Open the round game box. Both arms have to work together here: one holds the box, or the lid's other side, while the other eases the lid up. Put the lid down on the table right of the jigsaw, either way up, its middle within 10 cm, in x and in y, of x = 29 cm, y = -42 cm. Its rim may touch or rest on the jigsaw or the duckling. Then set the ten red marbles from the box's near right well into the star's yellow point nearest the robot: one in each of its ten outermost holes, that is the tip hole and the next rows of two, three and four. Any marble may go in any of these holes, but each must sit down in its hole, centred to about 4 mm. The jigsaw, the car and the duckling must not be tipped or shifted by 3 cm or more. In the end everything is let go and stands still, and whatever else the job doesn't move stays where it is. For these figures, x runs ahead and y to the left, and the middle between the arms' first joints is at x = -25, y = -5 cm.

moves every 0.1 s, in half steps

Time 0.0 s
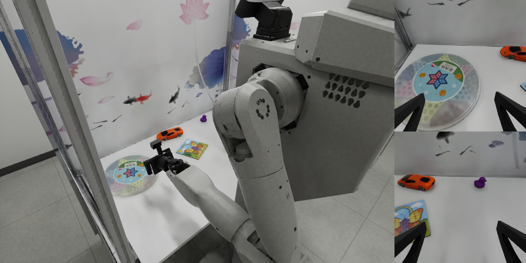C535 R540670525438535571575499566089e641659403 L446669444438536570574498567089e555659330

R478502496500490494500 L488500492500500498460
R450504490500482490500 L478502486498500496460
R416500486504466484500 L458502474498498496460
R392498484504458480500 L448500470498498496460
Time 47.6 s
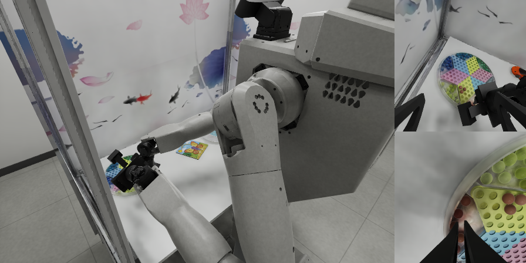C535 R438703441489599502404489526008e543633480 L426652408439546565555466576089e534644296

R500516498
R500512498
R500510498
R500506498e504510488
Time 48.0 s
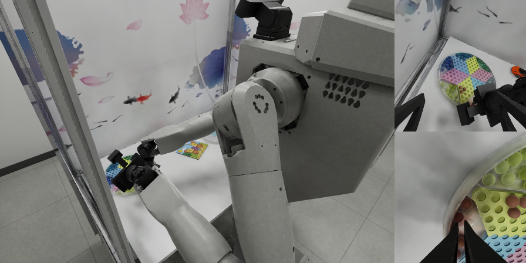C535 R438705441489599503404489526008e544634479 L426652408439546565555466576089e534644296

R500504498e504510490
R502506494
R502504496
R502502498
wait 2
R500494506
R502486514502502500500
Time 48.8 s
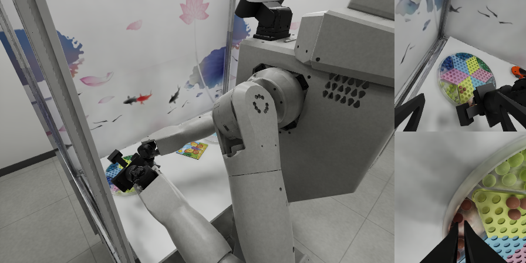C535 R438705441489599503404489526008e544635478 L426652408439546565555466576089e534644296

R502484498500500500500
R500486480
R500498484
R498508496
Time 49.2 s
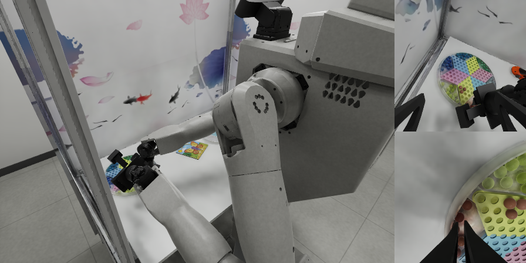C535 R438703440489599502404489526008e544635478 L426652408439546565555466576089e534644296

R498510502
R500512500
R500508498
R498506498
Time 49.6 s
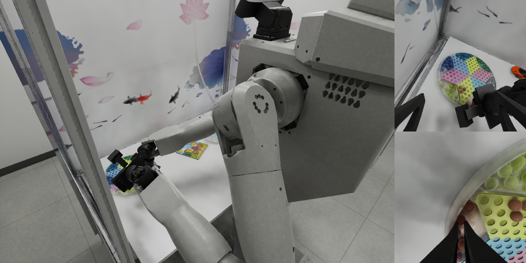C535 R438705440490599502404489526008e544636477 L426652408439546565555466576089e534644296

R498502498e502510488
Re504508490
R502504496
hold
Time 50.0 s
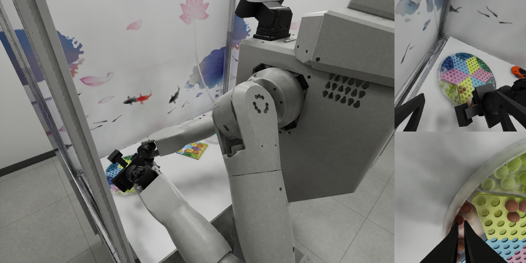C535 R438705440489599502404488526008e544636476 L426652408439546565555466576089e534644296

hold
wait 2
R502502502500498498500
R506502504
R502504502
